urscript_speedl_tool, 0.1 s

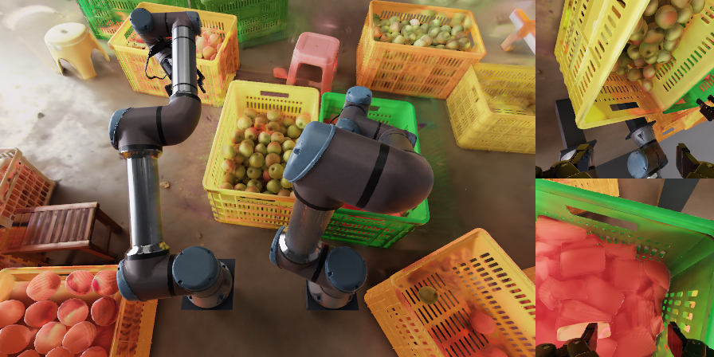R 310 929 604, 7 98 -18, -99 5 -14, 72. L -261 807 815, 55 49 -67, 83 -44 36, 87. Camera 1305, 1 86 51, 100 -2 0

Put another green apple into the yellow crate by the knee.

speedl(in_tool([-0.111, 0.211, -0.043, 0.28, -0.04, -1.45]), a=5) # right
rq_move(47) # right
speedl(in_tool([0.000, 0.000, 0.000, 0.00, 0.00, 0.00]), a=5) # left
rq_move(0) # left
